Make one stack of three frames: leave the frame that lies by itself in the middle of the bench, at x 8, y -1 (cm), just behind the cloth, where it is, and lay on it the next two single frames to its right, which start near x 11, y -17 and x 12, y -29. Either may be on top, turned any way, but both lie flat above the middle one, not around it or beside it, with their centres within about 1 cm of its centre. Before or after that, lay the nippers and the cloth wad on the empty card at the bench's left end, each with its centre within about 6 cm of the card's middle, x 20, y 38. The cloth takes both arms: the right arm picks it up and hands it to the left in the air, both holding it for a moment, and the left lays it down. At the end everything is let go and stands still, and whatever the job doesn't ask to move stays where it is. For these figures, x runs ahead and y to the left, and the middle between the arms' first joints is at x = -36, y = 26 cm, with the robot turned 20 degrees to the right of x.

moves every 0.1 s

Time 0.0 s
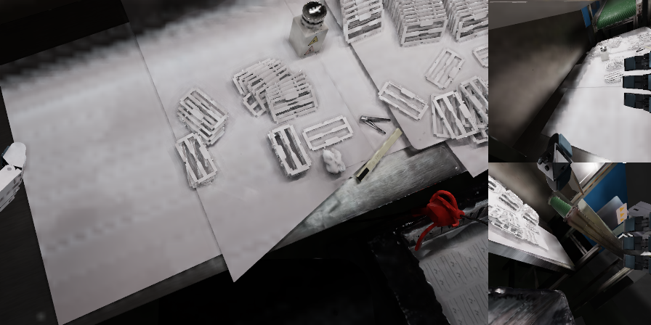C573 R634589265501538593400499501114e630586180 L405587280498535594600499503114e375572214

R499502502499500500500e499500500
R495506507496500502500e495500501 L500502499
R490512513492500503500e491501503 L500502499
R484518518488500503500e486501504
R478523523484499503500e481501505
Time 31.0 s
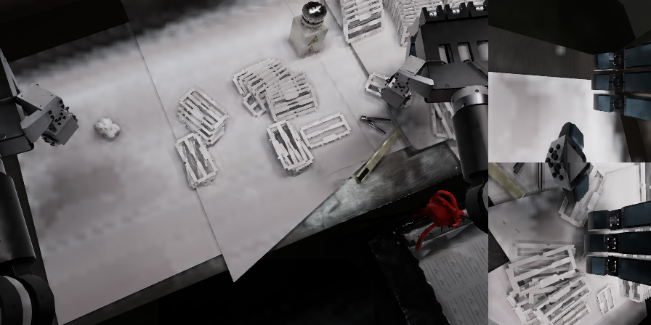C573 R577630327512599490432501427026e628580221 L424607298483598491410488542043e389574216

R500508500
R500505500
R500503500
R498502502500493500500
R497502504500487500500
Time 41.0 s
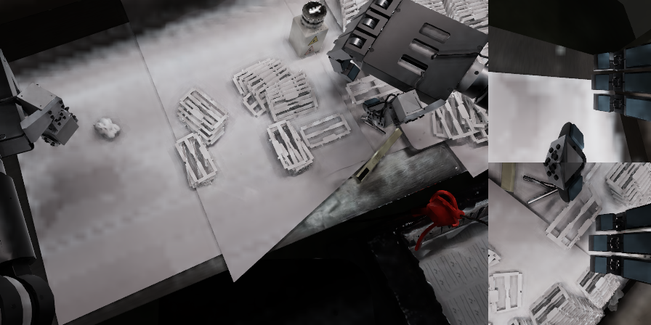C573 R554625321518597516530511405039e643574228 L424607298483598491410488542043e389574216

R463502472501495500500e473516480
R466503472500496500500e472515478
R471504474501497500500e473513477
R477505476499498500500e475511477
R483506480e478509480
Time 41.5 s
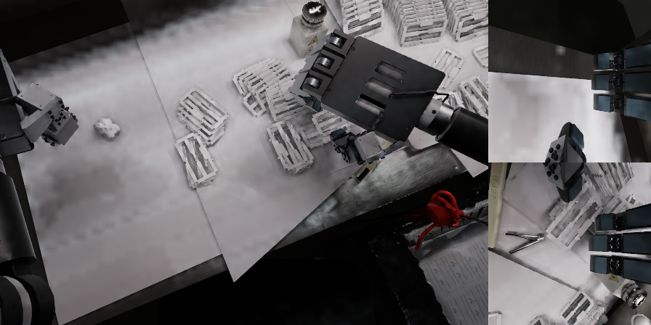C573 R539626307516597517535510407039e630581217 L424607298483598491410488542043e389574216

R490505486499500499500e484506484
R495503491e491504490
R498501497e496501496
hold
hold
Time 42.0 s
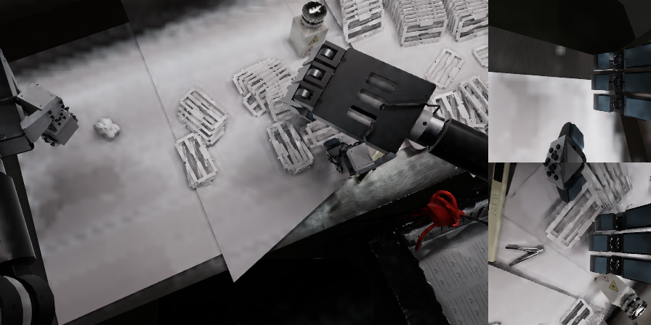C573 R537627304517597516535509407039e626582213 L424607298483598491410488542043e389574216

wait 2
R498506500
R497512500
R497509499
R498505499
R499505500
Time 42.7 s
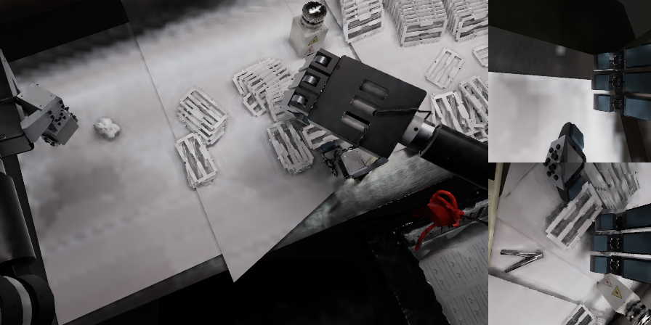C573 R536631304517597517535510407039e625582213 L424607298483598491410488542043e389574216

R499503500500500500516
R500501500500500500516
R500500500
hold
hold
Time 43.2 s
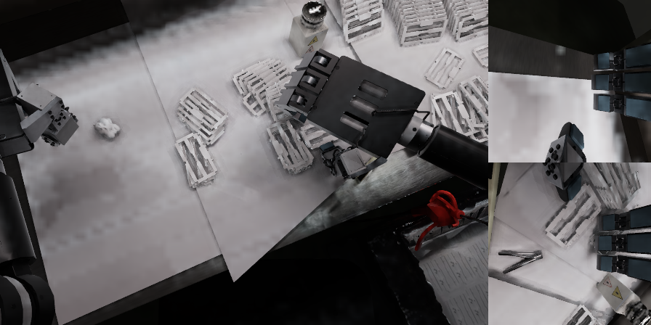C573 R536631304517597517535510407054e624582213 L424607298483598491410488542043e389574216

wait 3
R500494500
R500488499
R500485500
R501488501
R501489501500500499511
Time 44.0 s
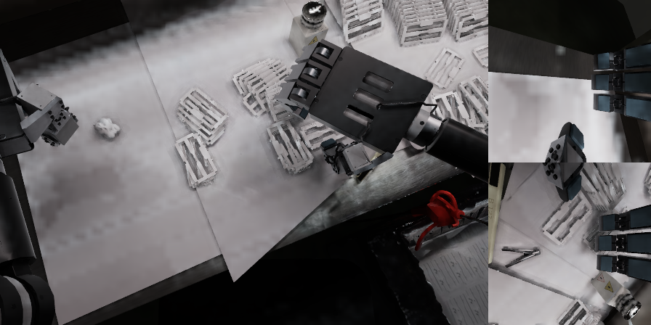C573 R535626303516597516535509407058e625582213 L424607298483598491410488542043e389574216

R501487501500500500511
R501486501
R500486500
R500486500
R501489501
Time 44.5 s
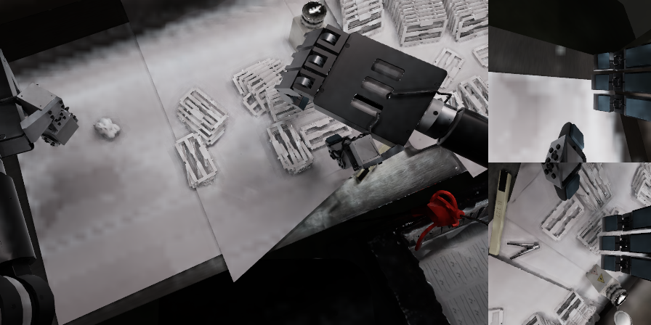C573 R535619304516597516535509407064e626582213 L424607298483598491410488542043e389574216

R501495501
hold
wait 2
Re501500500
R501501500501499500500e505499502
R504502500501498500500e511498505
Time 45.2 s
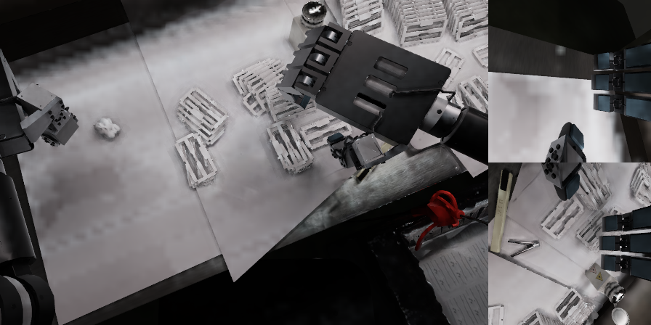C573 R536618303516597517536510407064e628582213 L424607298483598491410488542043e389574216

R507503500500497501500e517497508
R510503502501497501500e522495510
R514505502500498501500e525494511
R518506503500499502500e528492511
R522507505e530491511
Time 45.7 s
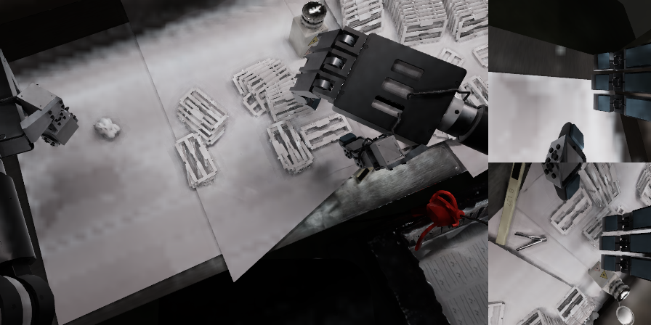C573 R542620304513597519540512409064e639579218 L424607298483598491410488542043e389574216

R526507505498500501500e530489510
R529508506498501501500e529489509
R531507507498503501500e528488507
R531507507497504501500e526488505
R530506507498504500500e523489504
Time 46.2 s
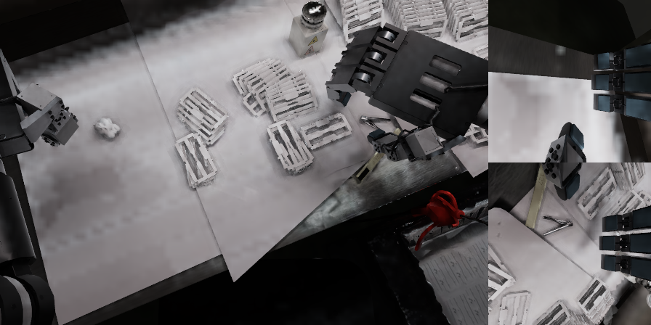C573 R556624308512598515537509407064e652574223 L424607298483598491410488542043e389574216

R527505506498503500500e519490503
R521504505498503500500e514493502
R514503504e509495501
R506502502e504498500
R502500501
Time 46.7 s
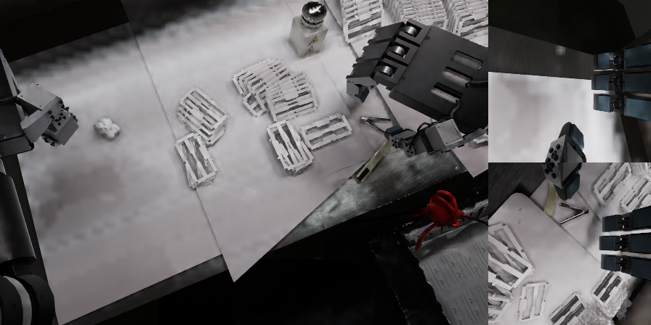C573 R563625310513598512533507406064e657572223 L424607298483598491410488542043e389574216

hold
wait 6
R499501505506500503500
R498501511512500505500
R495503508512499507500
R495502508512499506500
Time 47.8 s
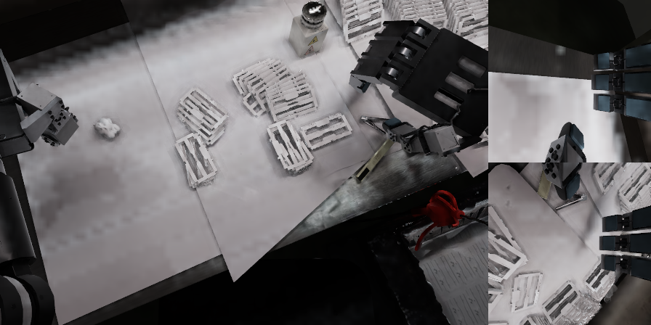C573 R564626315508595530533526409064e650576219 L424607298483598491410488542043e389574216

R496501510512500506500
R495501510512499507500
R496505505507499505500
R497509501
R498507500
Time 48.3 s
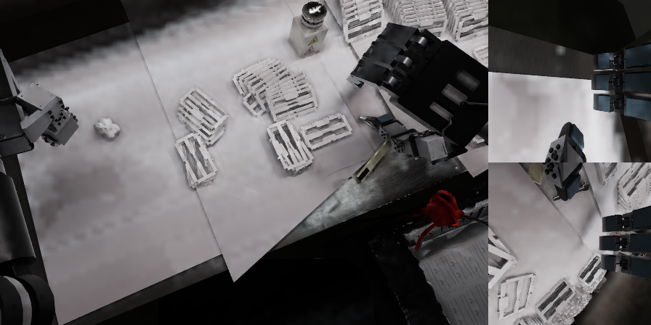C573 R563629318500591542531540414064e640578220 L424607298483598491410488542043e389574216

R499504500
R502502501500507500500
R503501503500515500500
R504503501499517500500
R503503500498517500500
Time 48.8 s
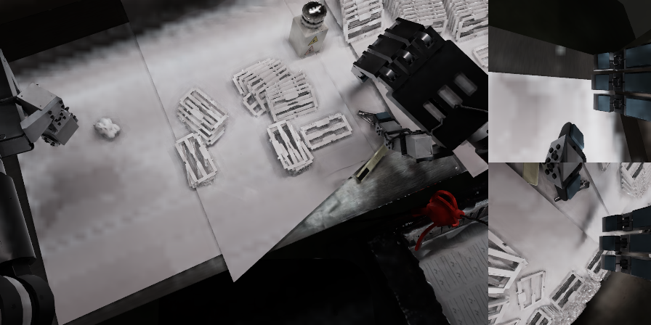C573 R564629320509590542513540409064e637581212 L424607298483598491410488542043e389574216

R503502500499517500500
R503502500499517500500
R503502499499517501500
R503502499499517501500
R501502499499517501500
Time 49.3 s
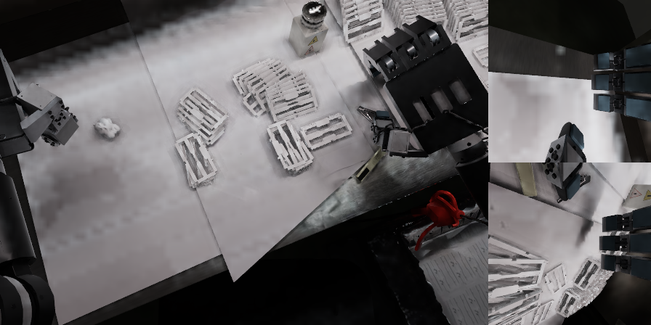C573 R566629321523590537484541410064e624585199 L424607298483598491410488542043e389574216

R501502499499517501500
R501501499499517502500
R501501499499516502500
R498500498499509502500
R497500498
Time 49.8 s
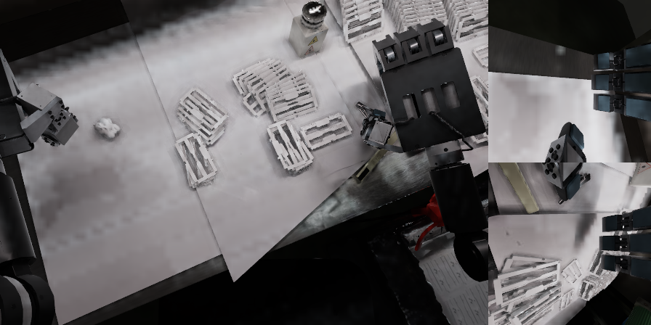C573 R567629321529591530463539416064e607583193 L424607298483598491410488542043e389574216

R499495500
R500489500
R498494497496493500500
R496500494493486500500
R502503496495492498500
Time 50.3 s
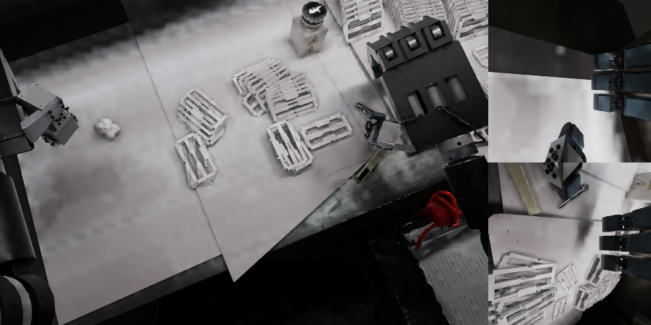C573 R566627319526593526472533410064e616585193 L424607298483598491410488542043e389574216

R503502497496493499500
R497502495494488501500
R502503498495490499500
R503501500496492499500
R499501497495491500500
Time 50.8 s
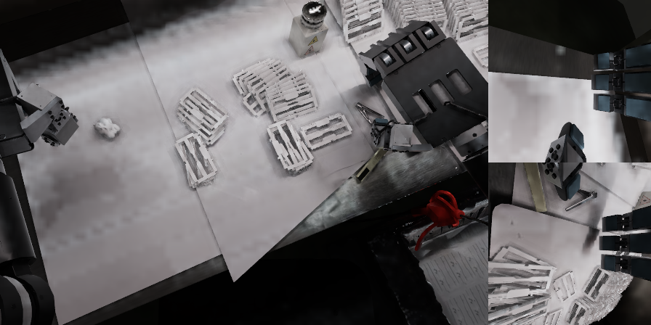C573 R565629316520596521488523404064e634584201 L424607298483598491410488542043e389574216

R500500497495491499500
R502501499497494499500
R501501499498495499500
R499501498497494500500
R500500499497493500500
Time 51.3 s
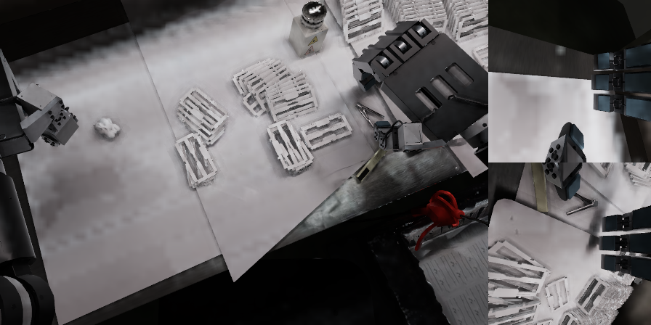C573 R564629315518597517500517401064e646580210 L424607298483598491410488542043e389574216

R500500499497494500500
R501500500497495500500
R501500500498497500500
R501500500499497499500
R499501499498496500500
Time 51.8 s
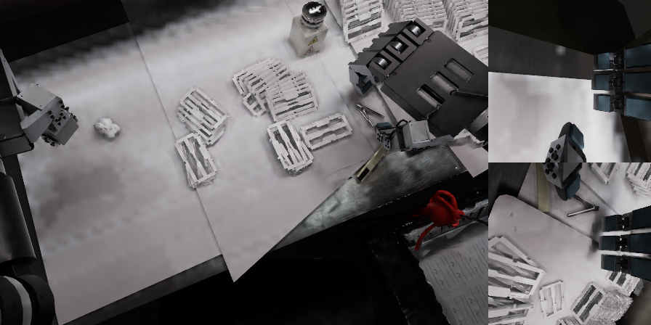C573 R563629314516598514508512401064e653576218 L424607298483598491410488542043e389574216

R500500500498496500500
R500500499498496500500
R500500499498495500500
R499500500498495500500
R499499500498496500500
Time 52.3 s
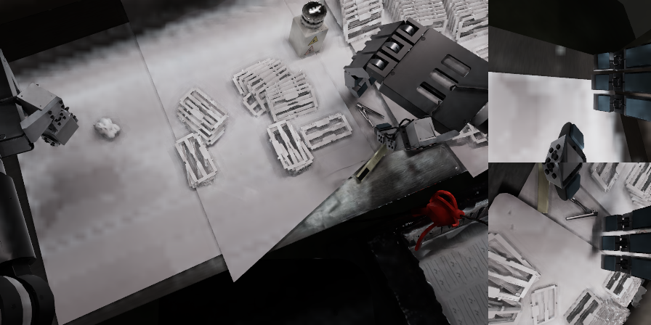C573 R562629313515598511516508402064e656571224 L424607298483598491410488542043e389574216

hold
R501498501
R500497500
hold
hold
